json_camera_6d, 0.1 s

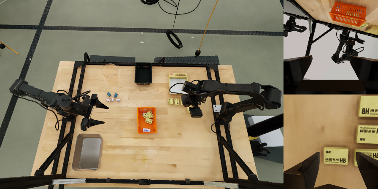R 290 74 1018, -14 47 87, -3 -88 47, 45. L -185 102 836, 96 24 12, 12 -78 62, 80. Camera 1009, 0 -40 -92
{"right": {"position": [0.290, 0.074, 1.018], "rotation": [-0.990, -0.041, -0.136, -0.027, -0.883, 0.469], "gripper": 0.045}, "left": {"position": [-0.185, 0.102, 0.836], "rotation": [-0.245, 0.580, 0.777, 0.115, -0.778, 0.617], "gripper": 0.080}}

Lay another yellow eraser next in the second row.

{"right": {"position": [0.263, 0.064, 1.005], "rotation": [-0.985, 0.074, -0.157, -0.136, -0.890, 0.435], "gripper": 0.045}, "left": {"position": [-0.185, 0.102, 0.836], "rotation": [-0.245, 0.580, 0.777, 0.116, -0.778, 0.617], "gripper": 0.080}}
